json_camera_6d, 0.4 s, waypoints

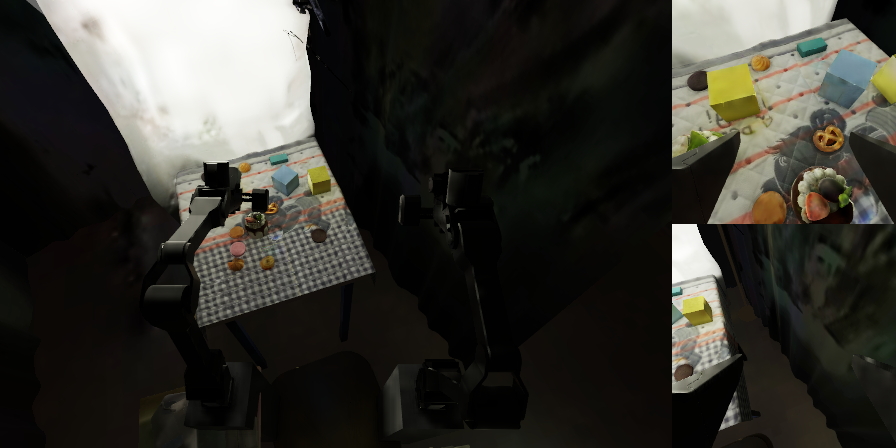R 227 -48 837, 1 -30 95, 100 1 0, 86. L -267 -82 1046, 5 -22 97, 100 7 -4, 86. Camera 954, 0 -54 -84
{"right": {"position": [0.227, -0.048, 0.837], "rotation": [0.010, -0.953, -0.303, 1.000, 0.012, -0.005], "gripper": 0.086}, "left": {"position": [-0.267, -0.082, 1.046], "rotation": [0.060, -0.972, -0.226, 0.997, 0.070, -0.039], "gripper": 0.086}}

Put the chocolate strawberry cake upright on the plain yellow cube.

{"right": {"position": [0.227, -0.048, 0.837], "rotation": [0.010, -0.953, -0.303, 1.000, 0.012, -0.005], "gripper": 0.086}, "left": {"position": [-0.246, -0.015, 1.004], "rotation": [0.154, -0.965, -0.212, 0.977, 0.181, -0.114], "gripper": 0.086}}
